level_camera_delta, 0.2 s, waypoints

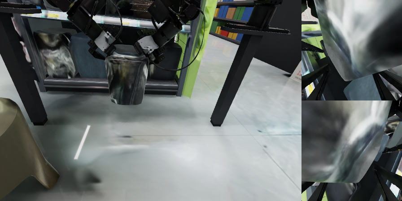R -20 171 639, -59 70 39, -65 -70 28, 98. L -140 166 634, 56 69 45, -60 72 -35, 97. Camera 385, 5 53 84, 100 -9 0

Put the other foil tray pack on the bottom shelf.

R492497496495494503495 L503501496494506497499
